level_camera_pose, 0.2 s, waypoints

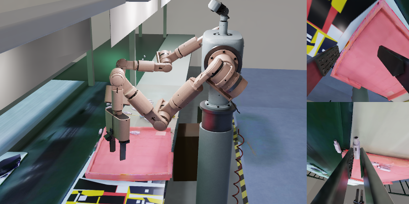R -218 801 1915, -12 89 -44, 99 16 5, 12. L -154 740 1386, -3 100 -1, -55 -1 84, 82. Camera 860, 0 34 94, 100 0 0
R445700729488589456599516505012 L462685597497600499445499584082

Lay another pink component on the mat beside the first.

R483702731523588460585502553007 L461685596497600499445499584082
